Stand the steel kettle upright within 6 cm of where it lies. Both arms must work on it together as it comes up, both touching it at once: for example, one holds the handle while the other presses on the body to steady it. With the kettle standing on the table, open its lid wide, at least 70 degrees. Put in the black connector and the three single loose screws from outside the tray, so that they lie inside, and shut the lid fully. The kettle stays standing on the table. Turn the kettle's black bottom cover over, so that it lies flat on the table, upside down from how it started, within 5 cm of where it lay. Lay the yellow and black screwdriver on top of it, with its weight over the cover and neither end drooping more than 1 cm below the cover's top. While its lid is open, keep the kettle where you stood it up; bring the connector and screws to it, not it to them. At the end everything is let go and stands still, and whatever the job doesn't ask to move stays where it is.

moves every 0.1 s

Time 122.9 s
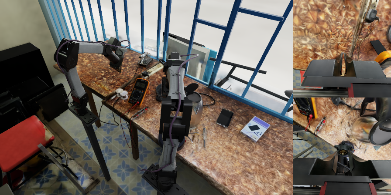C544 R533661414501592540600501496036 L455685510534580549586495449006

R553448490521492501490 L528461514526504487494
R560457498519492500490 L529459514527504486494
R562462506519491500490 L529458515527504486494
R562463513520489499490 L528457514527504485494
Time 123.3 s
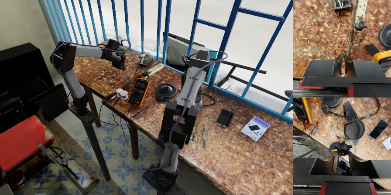C544 R556652411501585552600502494036 L462681511543568560582498443006

R544484520516489499490 L522461513522502488494
R526502524512489499490 L516465512517501490494
R508511527511490499490 L511468512513499492494
R502515529511492498490 L507472508510499493494
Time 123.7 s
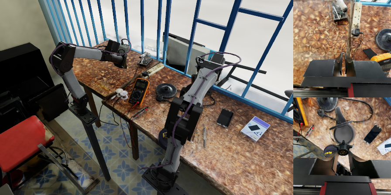C544 R565657414498583555600504499036 L465678513547559565581499441006

R502506524510494498490 L506475506508499494494
R502495521510495497490 L506476505508499494494
R502486518510496497490 L506476505508499494494
R501485515510496498490 L505476505508499494494
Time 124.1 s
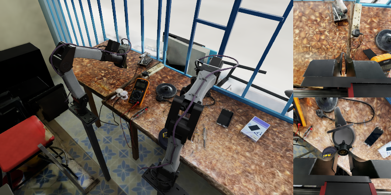C544 R566660417497583556600504500036 L465678513548559565581500441006

R500486513509496498490 L505477504507499495494
R500486512509496498490 L505477504507499495494
R500487511508496498490 L505477504507499495494
R499487511508496498490 L505477504507499495494
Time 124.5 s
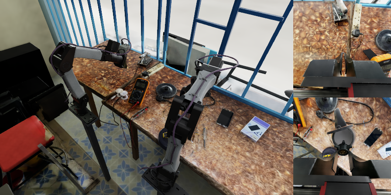C544 R566660417497582557600503500036 L465678513548559566581500442006

R499487510508496499490 L505477504507499495494
R499487510508496499490 L505477504507500495494
R499487510508496499490 L505479504507500495494
R499487510508496498490 L505484504505500496494
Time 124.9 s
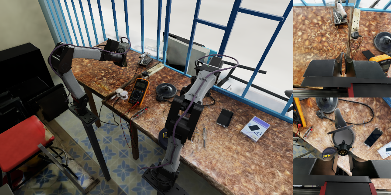C544 R566660418497582558600503500036 L466675514549555568581500442006

R500487510508496498490 L504490503503500497494
R500488508507497498490 L503492502503500498494
R500489507506497499490 L503492502503500498494
R499490506505498499490 L503492502503500498494
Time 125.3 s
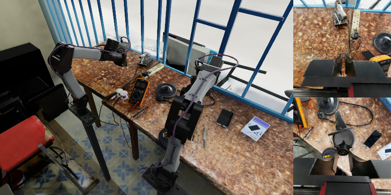C544 R566659418497581559600503501036 L466674514549555568581500442006

R499490506505498499490 L503492502503500498494
R500490506505498499490 L503492502502500498494
R500490506505498499490 L502493502502500498494
R500490506505498499490 L502493502
R500490506505498499490 L502493502
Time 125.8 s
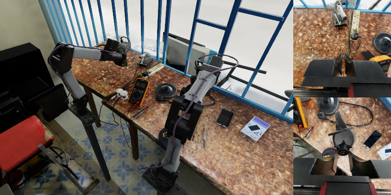C544 R566659418496581559600503502036 L466674514549554568581500442006

R500490506505498499490 L502493502
R500490505505498498490 L502493502
R501491504504499498490 L502493502
R501492503503499498490 L502494501
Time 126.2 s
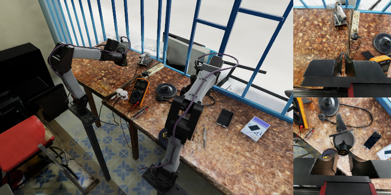C544 R566659420496580560600503503036 L466673514549554569581500442006

R500492502503499499490 L502494501
R500493501 L501496501
R500493501 L501497501
R501493501 L501498500
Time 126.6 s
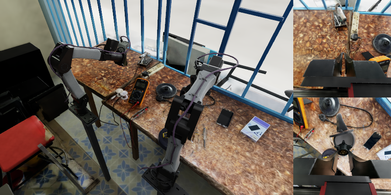C544 R565659420495579561600503504036 L466673514550553569581500442006

R501493500 L501498500
R501493500 L501498500
R502502503 L501498500
R503510506501501498490 L501498500
R503520507 L501498500
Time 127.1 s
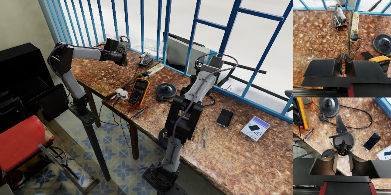C544 R566660421495579562600503504036 L466673514550553569581500442006

R502525508499501499490
R503524508
R504521509
R505521507
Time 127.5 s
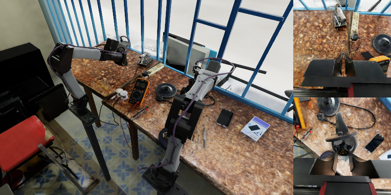C544 R565667422495579561600503505036 L466673514550553569581500442006

R504521505
R504520505
R503519505
R503518505498502499490
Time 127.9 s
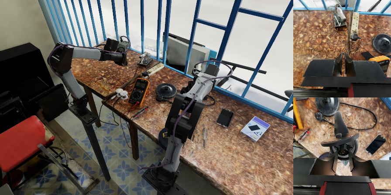C544 R565671424495578562600502506036 L466673514550553569581500442006

R503518504497503500490
R502515502497503500490
R503513499497503500490
R501505496498503500490
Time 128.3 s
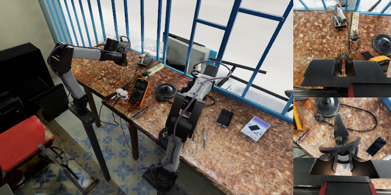C544 R565673426495577563600502507036 L467673514550553569581500442006

R500498495499503500490
R500498495499503500490
R500499494499503500490
R500499495499503500490
R500499495499503500490
R500499494499503500490
R500499494499503500490
R500499495499503500490
R500499495499503500490
R500499494499503500490
R500499495499503500490
R500499494499503500490
R500499494499503500490
R500499495499503500490
R500499495499503500490
R500499495499503500490
R500499495499503500490
R500499495499503500490
R500499495499503500490
R500499494499503500490
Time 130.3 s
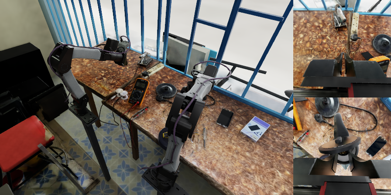C544 R565673426495577563600502506036 L467672514550552569581500442006

R500499494
R500499494
R500499494
R501499494
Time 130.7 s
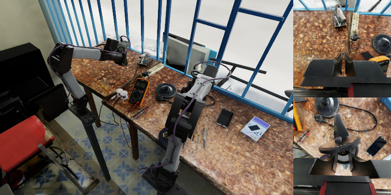C544 R565673426495577564600502505036 L467672514550552569581500442006

R500499495
R500499495
R500499496
R500500498499500500514
R500502500499500501508
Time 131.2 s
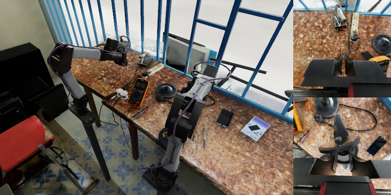C544 R565672426496577564600502504041 L467672514550552569581500442006

R500502500499500501506 L509500484498501500494
R500503499 L518500467496502500494
R500503499 L533491449497505499494
R500503499 L538485441498506499494
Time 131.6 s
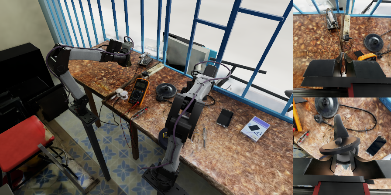C544 R565672426496577564600502504044 L477668503557549566577498436006

R500495498 L539487439498506500494
R500486496 L538489440498505501494
R501473494 L536501441497504505494
R501460492 L536510442497504508494
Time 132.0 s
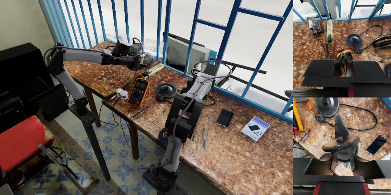C544 R565669425495578563600503504044 L494658481568544558567495426006

R502451483 L537513444498504508494
R503448472 L536514445499503509494
R503453451 L536510444500503508494
R502454438501499500500 L537505445501504507494
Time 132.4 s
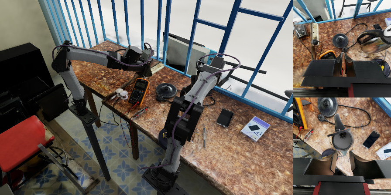C544 R568657416498579562600503500044 L511655459574544551558495419006

R501460434502504500500 L538505446502504507494
R500467437503508500500 L537508446502504507494
R500481446503512500500 L538510446503505508494
R501492453502515502500 L538511445503505508494
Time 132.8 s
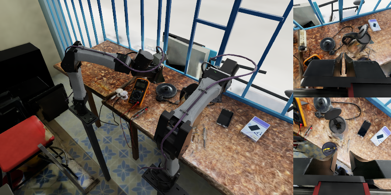C544 R570645395509576565599499486044 L527648437581540543549495413006

R504496459503517502500 L539512446504506508494
R508494462503520501500 L539514446505506509494
R510492461503522500500 L543524456506507510494
R512490462504522499500 L548535464506508511494
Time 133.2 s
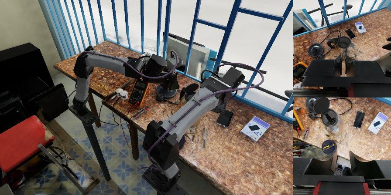C544 R572644382523574564594501466044 L544642417586536535540493409006

R509493475503515499500 L549547495505504510494
R505497488502508500500 L549553519505501509494
R503499498500503501500 L543557528504501510494
R503501501 L541555532504501508494
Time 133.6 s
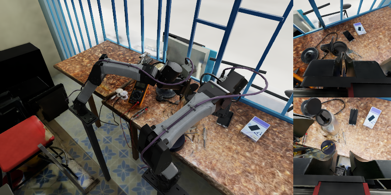C544 R573642376530572562590501456044 L559650418586537536540495408006

R503500501 L533553524503502507494
R503500501 L527552514503503507494
R503500501 L524551509503504506494
R503500501 L523549510502503506494
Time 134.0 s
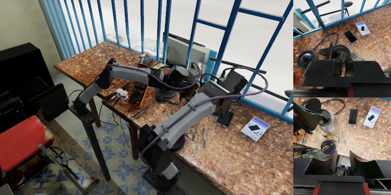C544 R573642376530572562590501456044 L567659422585538536540497408006

R503500501 L516542511502503506494
R503500502 L510534511502502505494
R503500502 L505529509502502505494
R502500502 L504527507502502505494
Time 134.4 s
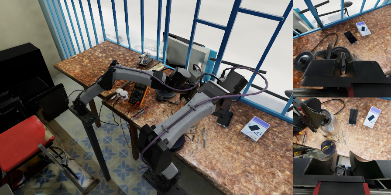C544 R573642376530572562590501456044 L569661423586537535539496408006

R502500502 L499522502503502506494
R503500501 L495516498504501505494
R503500501 L495516498504501506494
R503500501 L495517502504501506494
R502500502 L495516502504501506494
R502500502 L495516503504501506494
R502500502 L495517503504501506494
R502500502 L495517503504501505494
R502500502 L495517503503500505494
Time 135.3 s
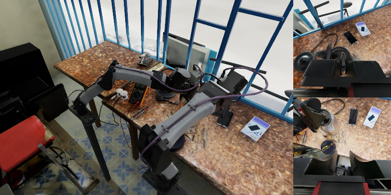C544 R573642376530572562590501456044 L569662423586537535539496408006

R502499501 L495516503503500505494
R502499501 L496512503503500505494
R502499501 L496512502503500505494
R502499502 L496512503503500505494
R502499502 L496512502503500505494
R502499502 L496512503503500505494
R502499501 L496512503503500505494
R503499501 L496512503503500505494
R502498501 L496512503503500505494
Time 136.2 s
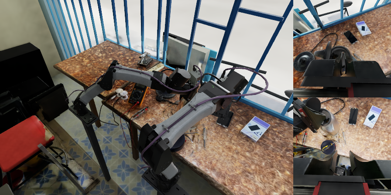C544 R573643376529573562590501456044 L569662423586537535539496408006

R501498502 L496512503503500505494
R501498502 L496512503503500505494
R501498501 L496511502503500504494
R502497501 L496511502502500504494
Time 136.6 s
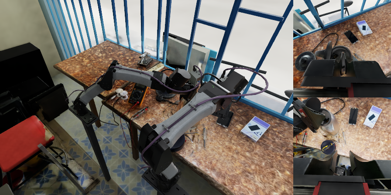C544 R573643376529573562590501456044 L569662423585538536539498408006

R502498501 L497510501501500503494
R501498501 L497510501501501503494
R501497501 L497510501501501503494
R501497501 L497510500501501503494
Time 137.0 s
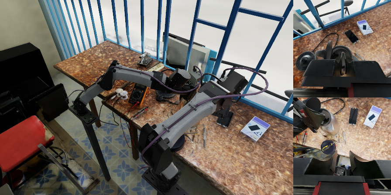C544 R573643376529573562590501456044 L569663423585538536539500408006

R501498501 L498508500
R501497501 L498508500
R501497501 L498508500
R501497501 L499504500500500501524
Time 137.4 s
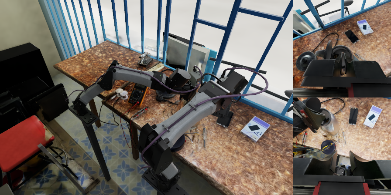C544 R573643376529573562590501456044 L569663423585538536539500408008

R501497501 L499500500499500500524
R501497502 L499500500499500500519
R501497502
R501497501 L495489498
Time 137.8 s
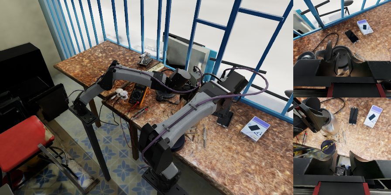C544 R574643376529573561590501456044 L569663423585538536539500408029

R502497501 L490479496
R501497501 L478462491
R501497501 L467443487
R501497501 L446435482498499496500
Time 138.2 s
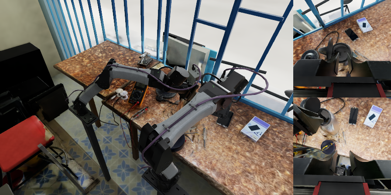C544 R574643376529573561590501456044 L563656420585540535538502407029

R501497501 L429440480498498497500
R501497501 L418467501497494502500
R501497501 L419488521495491505500
R501497501 L422509543495488509500
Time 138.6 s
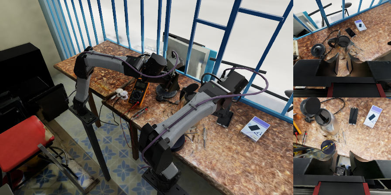C544 R574643377529573562590501456044 L537640418585539535539500408029

R501497501 L425517555494486511500
R501498501 L426517561493485511500
L425516561493485510500
L424516556492486511500
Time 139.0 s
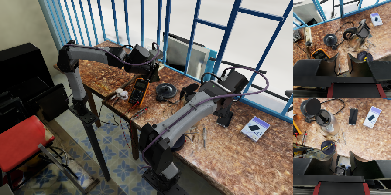C544 R574642377530573562590501456044 L513641437575548546552500415029

L424518552492488511500
L424521550491489512500
L423525549490490513500
L424530548489491514500
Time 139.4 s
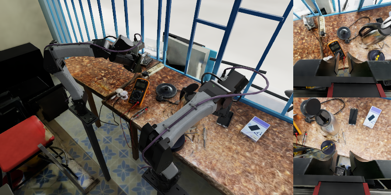C544 R574642377530573562590501456044 L489642456564555554565499424029

L426534546488493514500
L429541544488495514500
L432545542487497514500
L436546540486499513500
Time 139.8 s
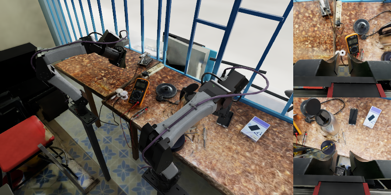C544 R574642377530573562590501456044 L464650476548566558577500436029

L439544539485500511500
L442543538485501509500
L443542537485502508500
L446543538484503507500
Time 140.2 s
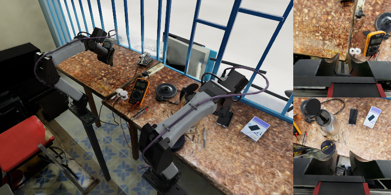C544 R574642377530573562590501456044 L441660494534575556585501447029

L447546539483503507500
L447545540484503506500
L448538542486502504500
L455534542489502503500
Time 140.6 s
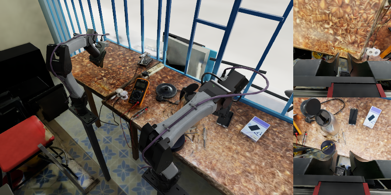C544 R574642377530573562590501456044 L420674509522587545589501453029

L461534541491501502500
L475539530492501501500
L485540525494500500500
L493539521496499500500
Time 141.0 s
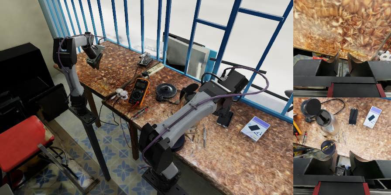C544 R574642377529573562590501456044 L411686518518591536589501455029

L494540521497498500500
L494531515498498500500
L494521508
L495513502
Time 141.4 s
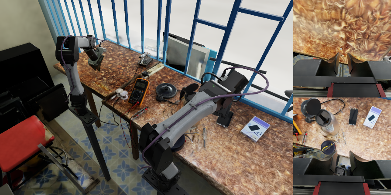C544 R574642377529573562590501456044 L411692523516592537590502455029

L496512499498499499500
L496512497497499499500
L496512496496499499500
L496513495496499499500
L497513495496499498500
L497513495496499498500
L497513495496499498500
L496513495496499499500
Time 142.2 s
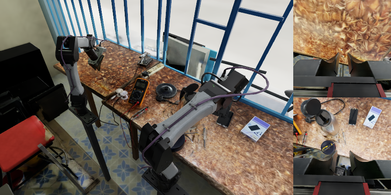C544 R574642377529573562590501456044 L410692523516591538590502456029

L496513495496499499500
L497512495496499499500
L499512495496499499500
L499512495496499499500
L499512495496499499500
L498512495496499499500
